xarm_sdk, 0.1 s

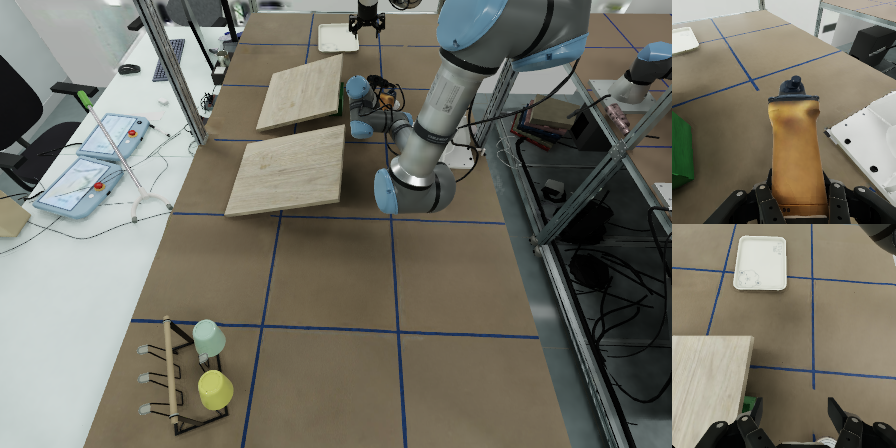R 297 -350 269, -3 -30 -95, -100 -4 4, 83. L 245 -75 85, -31 -54 -78, -87 49 0, 55. Camera 374 1121 1000, 3 -57 -82, -100 -3 -1
right.set_servo_cartesian([296.9, -349.8, 268.9, 177.4, -17.6, -86.8])
right.set_gripper_position(803)
left.set_servo_cartesian([245.1, -74.5, 85.3, 179.7, -38.5, -119.3])
left.set_gripper_position(530)

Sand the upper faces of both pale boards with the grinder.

right.set_servo_cartesian([295.8, -347.3, 266.1, 177.8, -18.2, -92.8])
left.set_servo_cartesian([242.4, -77.6, 66.2, 179.7, -38.8, -120.1])
left.set_gripper_position(143)
